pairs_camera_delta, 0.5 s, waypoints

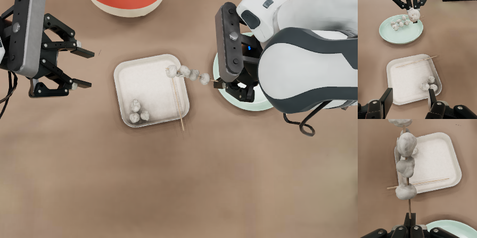R 83 -70 764, -44 28 85, -6 -96 28, 2. L -168 -89 703, 67 17 73, -5 98 -18, 52. Camera 858, 5 -19 -98

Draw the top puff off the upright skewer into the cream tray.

R: position x=-35 y=-28 z=+18 rotation rx=-1.4 ry=-23.6 rz=-6.1 grip=-2 | L: position x=+0 y=+0 z=+0 grip=-1
